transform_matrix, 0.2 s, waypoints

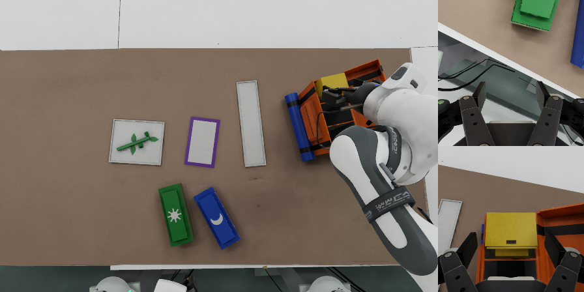R 702 -347 215, 58 12 -81, 21 -98 0, 87. L 145 117 155, 1 0 -100, 47 -88 0, 64. Camera 450 -11 870, 12 1 -99, -1 -100 -1
right matrix: 0.790 0.209 0.576 0.702 0.168 -0.978 0.125 -0.347 0.589 -0.002 -0.808 0.215; gripper: 0.087
left matrix: 0.882 0.472 0.007 0.145 0.472 -0.882 -0.001 0.117 0.006 0.004 -1.000 0.155; gripper: 0.064

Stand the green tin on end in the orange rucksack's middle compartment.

right matrix: 0.791 0.213 0.573 0.696 0.167 -0.977 0.131 -0.347 0.588 -0.008 -0.809 0.220
left matrix: 0.883 0.470 0.006 0.145 0.470 -0.883 0.003 0.117 0.007 0.000 -1.000 0.155
